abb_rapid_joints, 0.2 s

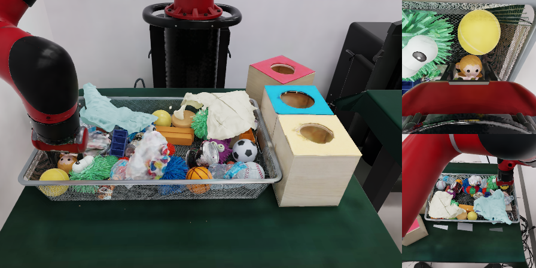R joints -27 -4 -18 51 3 55 69, 643 -311 43, -26 -13 -96, 1 -99 14, 46. Camera 1177 -68 521, -79 8 -61, 7 100 4
MoveAbsJ [-26.5,-4.3,-17.8,50.8,3.5,54.6,68.5], vmax, fine, tool0;
g_MoveTo 46.0;

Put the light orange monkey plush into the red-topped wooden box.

MoveAbsJ [-26.8,-4.2,-17.7,50.6,3.5,54.7,68.4], vmax, fine, tool0;
g_MoveTo 46.1;
